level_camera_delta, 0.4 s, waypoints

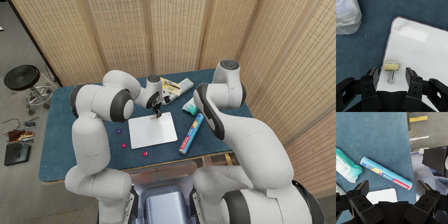R 232 813 533, 2 100 3, 2 3 -100, 85. L -69 1083 702, 0 100 0, 44 0 -90, 50. Camera 1140, 1 84 55, 100 -1 0

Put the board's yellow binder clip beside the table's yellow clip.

L500528502501500500496
